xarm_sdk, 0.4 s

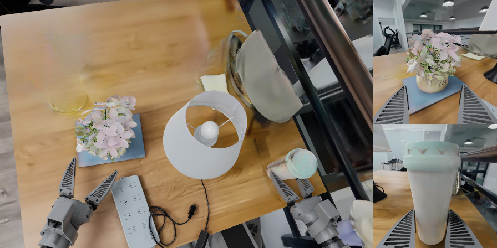R 417 -190 57, 95 6 -29, 6 -100 1, 76. L 590 411 79, 80 -51 -33, -54 -84 0, 120. Camera 408 293 878, 29 -23 -93, -29 -95 14
right.set_servo_cartesian([417.1, -190.4, 57.5, 179.0, -72.8, 4.5])
right.set_gripper_position(541)
left.set_servo_cartesian([590.3, 411.1, 79.3, 179.3, -70.9, -31.7])
left.set_gripper_position(850)

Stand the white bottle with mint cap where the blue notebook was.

right.set_servo_cartesian([417.1, -190.4, 57.5, 179.7, -72.9, 3.7])
right.set_gripper_position(306)
left.set_servo_cartesian([590.3, 411.1, 79.3, 179.1, -70.9, -31.6])
